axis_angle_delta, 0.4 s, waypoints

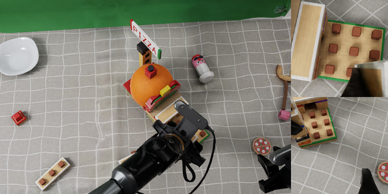R 242 -250 171, 66 25 -71, 35 -94 0, 35. L 315 -75 97, 34 -37 -86, -73 -69 1, 47. Camera 94 41 929, 38 -3 -92, -7 -100 0

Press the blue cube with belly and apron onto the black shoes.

right position: -0.1 0.0 -0.1; rotation: 0.51 0.42 -0.75 0.3; gripper: 3.5
left position: -0.2 0.1 -0.6; rotation: 0.44 0.72 -0.54 0.9; gripper: 3.3
